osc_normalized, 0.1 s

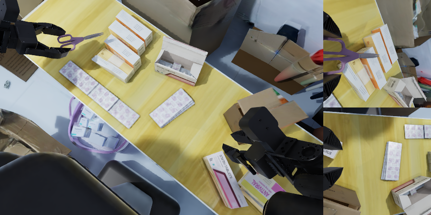R 333 -159 192, 7 42 -90, 98 -17 0, 30. L 348 441 134, 63 -43 -65, -58 -81 -3, 63. Camera 177 -41 756, 23 15 -96, 54 -84 0

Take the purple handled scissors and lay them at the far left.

[0.000, 0.000, 0.000, 0.000, 0.000, 0.000, 0.36, -0.012, 0.138, -0.104, -0.022, -0.027, 0.088, -0.05]
